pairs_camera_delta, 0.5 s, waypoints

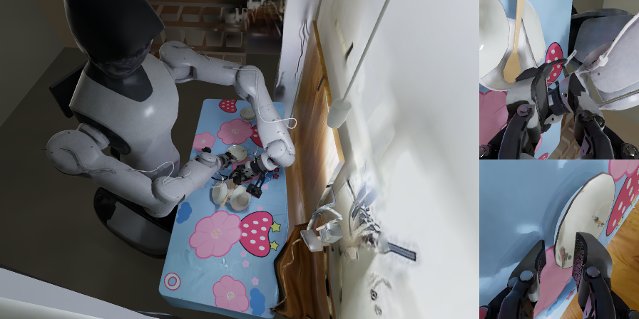R -44 0 1342, 44 -10 89, 39 -87 -29, 28. L -30 81 1117, -79 42 45, -61 -45 -65, 15. Camera 1117, 1 -58 -82

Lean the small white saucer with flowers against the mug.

R: position x=-1 y=-4 z=-7 rotation rx=+0.1 ry=+0.0 rz=+0.3 grip=-28 | L: position x=+0 y=+0 z=+0 grip=-1
